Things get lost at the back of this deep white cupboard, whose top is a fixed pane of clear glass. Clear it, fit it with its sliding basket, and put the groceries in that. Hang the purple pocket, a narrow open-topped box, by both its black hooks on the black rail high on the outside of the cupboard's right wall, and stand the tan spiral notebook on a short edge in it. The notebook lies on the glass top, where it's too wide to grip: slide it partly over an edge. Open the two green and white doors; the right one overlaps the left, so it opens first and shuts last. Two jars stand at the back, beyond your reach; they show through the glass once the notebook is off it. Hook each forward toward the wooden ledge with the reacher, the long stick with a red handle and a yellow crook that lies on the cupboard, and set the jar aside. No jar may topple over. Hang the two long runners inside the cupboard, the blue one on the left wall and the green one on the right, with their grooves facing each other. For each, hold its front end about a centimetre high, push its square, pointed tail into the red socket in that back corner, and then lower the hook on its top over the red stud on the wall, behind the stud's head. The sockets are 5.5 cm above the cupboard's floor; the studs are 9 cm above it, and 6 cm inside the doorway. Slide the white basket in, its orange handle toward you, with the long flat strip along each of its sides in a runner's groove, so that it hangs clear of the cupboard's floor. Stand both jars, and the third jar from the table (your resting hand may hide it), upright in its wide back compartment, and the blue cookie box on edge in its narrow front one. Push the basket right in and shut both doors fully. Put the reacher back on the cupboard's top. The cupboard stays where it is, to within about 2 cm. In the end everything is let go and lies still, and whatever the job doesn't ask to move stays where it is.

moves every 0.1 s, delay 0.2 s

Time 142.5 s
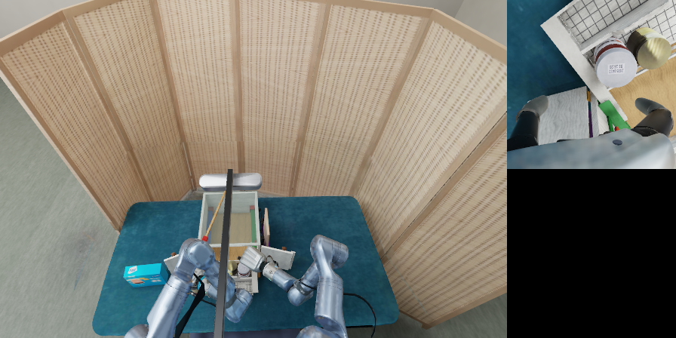C546 R504774374508597524413495549094e566682344 L447753352501598520417490555066e463669337

R531484502 L522493525501507499490e505486492
R531483501 L525496526501506498490
R531483501 L525499525502505499490
R532484503 L525506524502503499490
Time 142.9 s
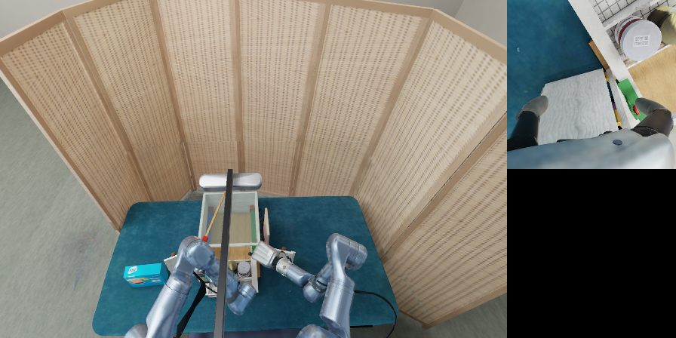C546 R516767376508597524413494549094e575672339 L455750363504598520425489565066e464665335

R533484504 L524512522
R534486506500500498500 L516521519501496499490
R534487506 L509528516502493499490
R535488506500501498500 L500532511502491500490
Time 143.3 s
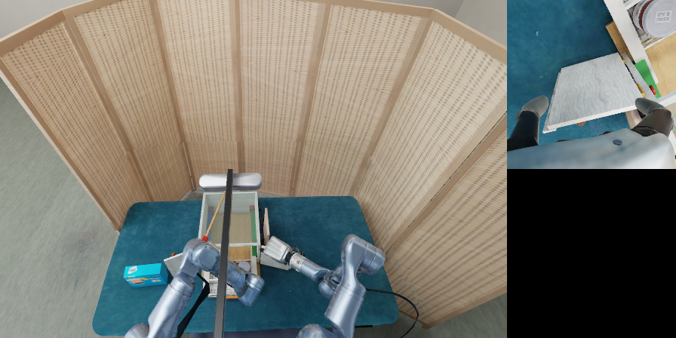C546 R526761377507597524413494549094e581664333 L463752371504598521427489568066e467667335

R535489507 L495532509502491500490
R522494504 L492533506501492500490
R509498502 L493530505501494499490
L496519503501496499490
